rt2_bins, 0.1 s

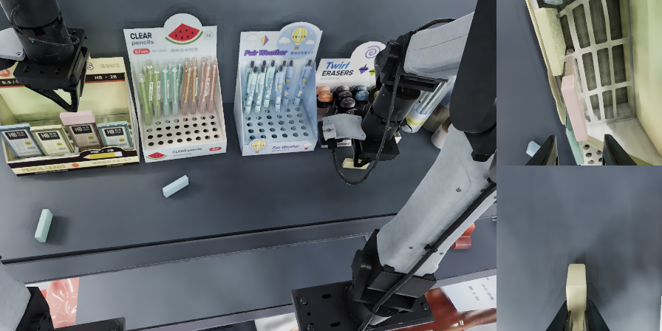R 263 -321 11, -1 2 -100, 98 -19 -1, 9. L 339 180 152, 4 1 -100, 99 -16 3, 29. Camera -91 15 554, 55 -17 -82, -18 -98 9

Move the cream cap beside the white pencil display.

0 125 131 136 129 131 125 251 117 134 125 129 130 100 178
